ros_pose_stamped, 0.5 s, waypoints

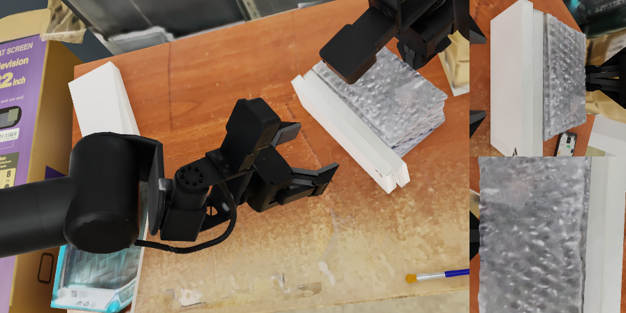R 467 -300 67, 0 1 -100, 82 57 1, 0. L 371 -146 50, 40 -65 -64, -85 -53 0, 71. Camera 106 -225 739, 36 25 -90, -8 -95 -29
right_pose: {position: {x: 0.4667, y: -0.3002, z: 0.0672}, orientation: {x: -0.465, y: -0.885, z: -0.004, w: 0.000}}
right_gripper: {position: 0.0000}
left_pose: {position: {x: 0.3708, y: -0.1455, z: 0.0500}, orientation: {x: 0.792, y: -0.442, z: 0.369, w: 0.204}}
left_gripper: {position: 0.0709}

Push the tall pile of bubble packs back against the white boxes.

right_pose: {position: {x: 0.4667, y: -0.3002, z: 0.0232}, orientation: {x: -0.465, y: -0.885, z: -0.004, w: 0.002}}
left_pose: {position: {x: 0.3832, y: -0.1647, z: 0.0440}, orientation: {x: 0.792, y: -0.441, z: 0.370, w: 0.204}}
left_gripper: {position: 0.0697}
